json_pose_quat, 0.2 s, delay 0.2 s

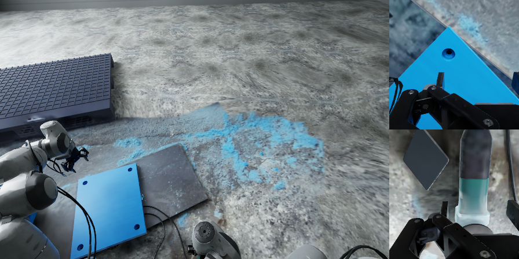R 125 -92 111, 0 0 -100, -2 100 0, 76. L 585 619 165, -7 -3 -100, 88 -47 -5, 87. Camera -47 -65 1133, 68 -1 -73, -3 -100 -2
{"right": {"position": [0.125, -0.092, 0.111], "rotation": [0.001, 0.009, -1.000, 0.002], "gripper": 0.076}, "left": {"position": [0.585, 0.619, 0.165], "rotation": [0.005, -0.855, -0.517, 0.037], "gripper": 0.087}}

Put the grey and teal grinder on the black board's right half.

{"right": {"position": [0.130, -0.085, 0.062], "rotation": [0.001, 0.014, -1.000, 0.003]}, "left": {"gripper": 0.088}}
